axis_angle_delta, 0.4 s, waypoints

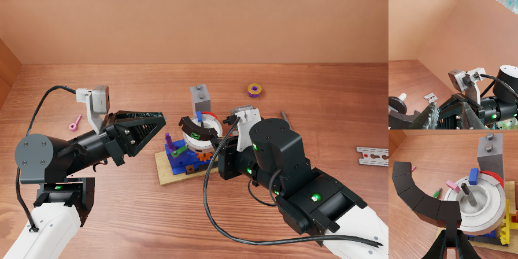R 305 2 253, 62 60 -51, 45 -80 -39, 7. L 296 114 358, 41 -90 13, -76 -26 59, 20. Camera 54 8 754, 49 8 -87, 5 -100 -6

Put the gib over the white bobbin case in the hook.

right position: 0.4 -0.2 -2.9; rotation: -0.91 -0.39 0.15 21.5; gripper: 0.0
left position: 0.0 0.1 0.3; rotation: 0.07 -0.96 0.27 0.3; gripper: 2.1
